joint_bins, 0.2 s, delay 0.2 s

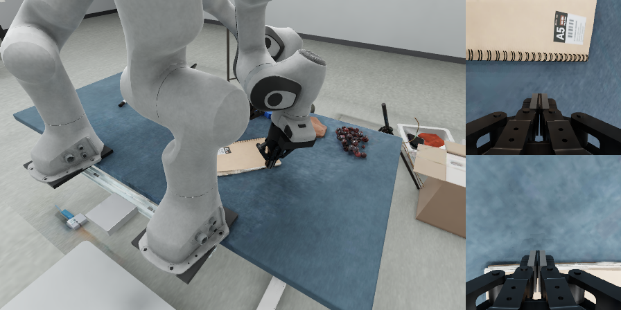R joints -4 -6 -15 -174 25 161 42, 258 -328 42, -3 18 -98, -77 62 14, 1. L joints -29 44 -19 -89 5 97 36, 377 -147 65, -48 31 -82, -62 54 57, 1. Camera -287 -534 545, 65 41 -64, 53 -85 1

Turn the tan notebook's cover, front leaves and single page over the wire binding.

129 130 129 128 133 129 124 0 124 140 128 147 129 120 129 1
